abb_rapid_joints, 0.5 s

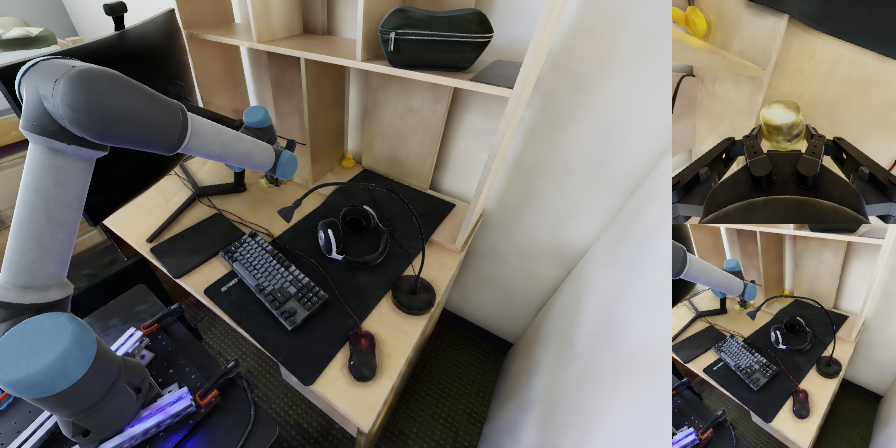R joints -172 -51 88 -148 -83 72, 730 268 86, 32 17 -93, -83 -42 -36, 63. Camera 116 -495 697, 58 47 -66, 63 -78 0
MoveAbsJ [-172.0,-50.7,88.0,-147.6,-82.8,72.5], vmax, fine, tool0;
g_MoveTo 62.6;

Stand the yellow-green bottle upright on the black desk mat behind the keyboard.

MoveAbsJ [-167.6,-60.7,105.9,-161.4,-119.3,65.6], vmax, fine, tool0;
g_MoveTo 23.2;
